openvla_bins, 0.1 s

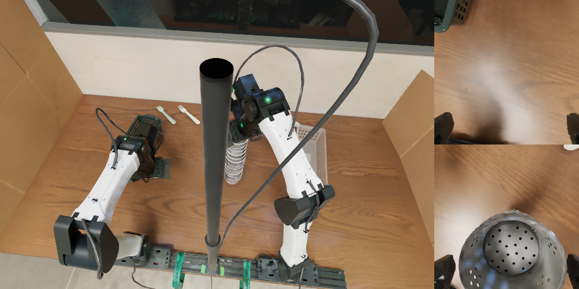R 68 -27 761, -20 28 94, 90 -33 29, 91. L -230 111 830, -5 42 90, 99 -10 10, 92. Camera 930, 2 -56 -83

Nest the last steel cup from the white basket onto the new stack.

132 133 120 134 125 130 255 128 128 128 128 128 128 254
